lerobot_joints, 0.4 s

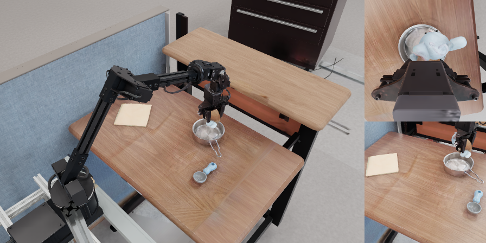R joints -9 37 -23 2 75 -83, 429 -66 87, -1 1 -100, 95 -30 -1, 33. Camera -138 -473 729, 53 49 -69, 68 -73 0
{"j1.pos": -9.3, "j2.pos": 37.5, "j3.pos": -22.6, "j4.pos": 2.2, "j5.pos": 75.3, "j6.pos": -82.5, "grip.pos": 58}

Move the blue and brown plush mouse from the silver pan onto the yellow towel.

{"j1.pos": -6.4, "j2.pos": 33.0, "j3.pos": -15.2, "j4.pos": 2.1, "j5.pos": 72.0, "j6.pos": -79.0, "grip.pos": 46}
